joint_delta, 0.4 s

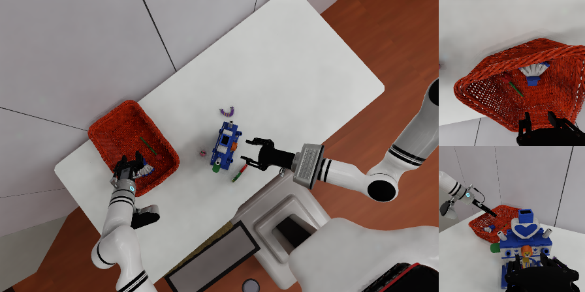R joints 64 87 -5 123 -23 -73 -61, 366 -16 182, 72 49 -50, 56 -83 -1, 43. L joints -39 -88 -81 -45 -67 46 23, 583 292 111, 62 -21 -76, 32 95 0, 39. Camera 381 80 825, 8 -6 -100, -61 -79 0

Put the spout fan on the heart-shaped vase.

R500500500500500500500501 L547472500500490460546499
